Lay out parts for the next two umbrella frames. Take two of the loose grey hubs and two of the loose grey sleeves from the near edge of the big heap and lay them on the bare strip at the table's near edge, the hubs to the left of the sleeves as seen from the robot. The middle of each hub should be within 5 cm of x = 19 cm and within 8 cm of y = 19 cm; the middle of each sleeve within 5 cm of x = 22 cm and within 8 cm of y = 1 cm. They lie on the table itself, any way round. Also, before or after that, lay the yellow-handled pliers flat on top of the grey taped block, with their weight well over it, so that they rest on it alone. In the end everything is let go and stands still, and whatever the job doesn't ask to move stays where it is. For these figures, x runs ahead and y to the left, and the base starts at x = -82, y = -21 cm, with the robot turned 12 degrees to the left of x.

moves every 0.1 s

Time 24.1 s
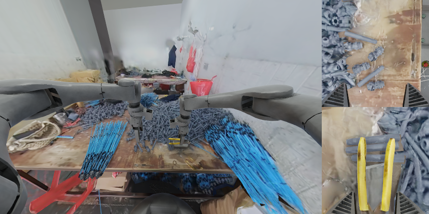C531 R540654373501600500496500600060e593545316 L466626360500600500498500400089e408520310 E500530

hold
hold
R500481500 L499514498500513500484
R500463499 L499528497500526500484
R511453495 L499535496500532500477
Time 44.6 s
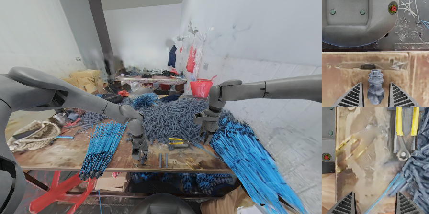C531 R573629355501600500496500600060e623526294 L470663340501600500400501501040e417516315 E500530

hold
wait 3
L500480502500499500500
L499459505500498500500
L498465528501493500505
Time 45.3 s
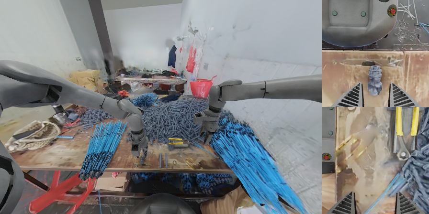C531 R573629355501600500496500600060e623526294 L470655342500600499400500497041e417512314 E500530

L495481548501488500505
L493496555501486500507
L493506553500487500505e518518513
L495509545499489500505e519521513
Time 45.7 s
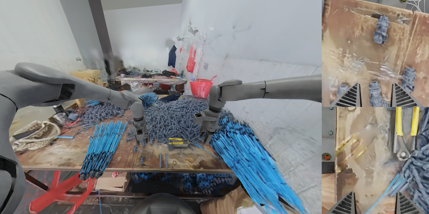C531 R573629355501600500496500600060e623526294 L467652365501600501402501478049e422514317 E500530

L494511534499490500500
L498506518499495500500
L501502503
L502500498
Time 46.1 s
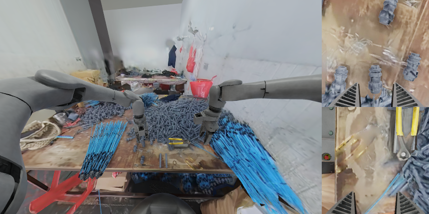C531 R573629355501600500496500600060e623526294 L466655372500600500404500472050e427518320 E500530

L502499499
L502499499
L502499499
hold
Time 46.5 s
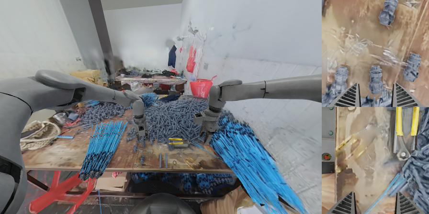C531 R573629355501600500496500600060e623526294 L466654372500600500404500472050e427518320 E500530

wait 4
L500512499
L501524499500498500500
L500524499
L498519500
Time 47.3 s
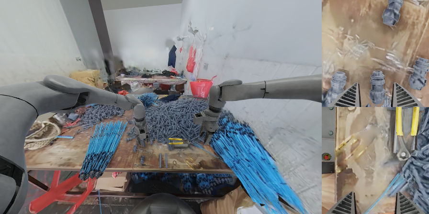C531 R573629355501600500496500600060e623526294 L467662371501600499404501471050e428522321 E500530

L498510501501500501495
L498504501501500501495
L499501501501500500493
L499501501501500500493
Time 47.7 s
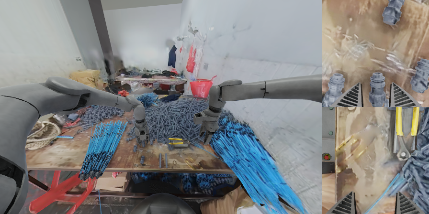C531 R573629355501600500496500600060e623526294 L467663371501600500404501471041e429523321 E500530

L498501502500500500493
L499500501500500500493
L501500499500500500493
L501500499500500500493
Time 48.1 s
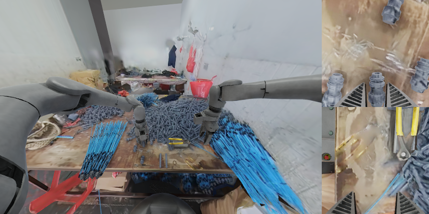C531 R573629355501600500496500600060e623526294 L467664371500600500404500471029e429523321 E500530

L499499501500500500493
L499499501500500500493
L500500500500500500493
L500500500500500500495
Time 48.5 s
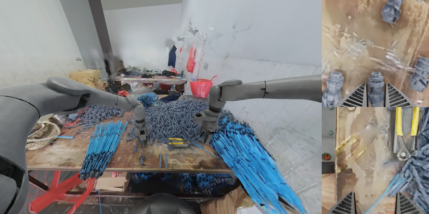C531 R573629355501600500496500600060e623526294 L467663371500600500404500470026e429523321 E500530

L500500500500500500507
L500486500
L500472499
L496465488500504500500
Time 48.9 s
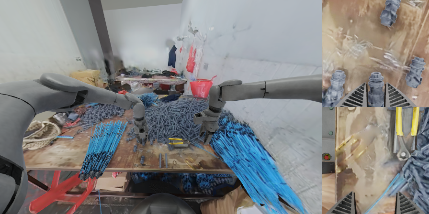C531 R573629355501600500496500600060e623526294 L466657370500600500404500471026e426519320 E500530

L492465476501509500500
L486480464501511500500
L484494457501511500500
L485503455500511499500
